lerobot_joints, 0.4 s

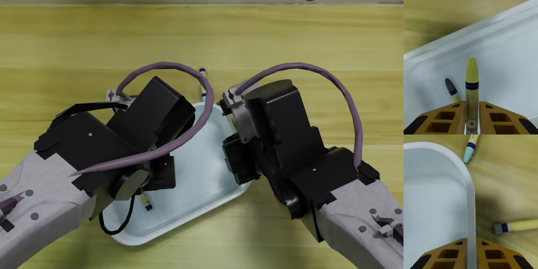R joints 27 84 40 -17 -7 2, 283 -61 53, 37 34 -86, 47 -87 -14, 5. L joints -36 87 55 -51 -6 -42, 235 82 72, 17 2 -98, 11 -99 0, 10. Camera 134 -21 647, 26 3 -96, 4 -100 -2
{"right_j1.pos": 26.7, "right_j2.pos": 84.4, "right_j3.pos": 40.3, "right_j4.pos": -16.9, "right_j5.pos": -7.2, "right_j6.pos": 2.3, "right_grip.pos": 5, "left_j1.pos": -36.2, "left_j2.pos": 87.1, "left_j3.pos": 54.9, "left_j4.pos": -50.6, "left_j5.pos": -6.2, "left_j6.pos": -42.0, "left_grip.pos": 10}

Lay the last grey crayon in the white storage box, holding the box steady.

{"right_j1.pos": 26.7, "right_j2.pos": 84.4, "right_j3.pos": 40.3, "right_j4.pos": -16.9, "right_j5.pos": -7.2, "right_j6.pos": 2.3, "right_grip.pos": 0, "left_j1.pos": -38.2, "left_j2.pos": 91.0, "left_j3.pos": 50.7, "left_j4.pos": -42.9, "left_j5.pos": -5.6, "left_j6.pos": -36.3, "left_grip.pos": 0}
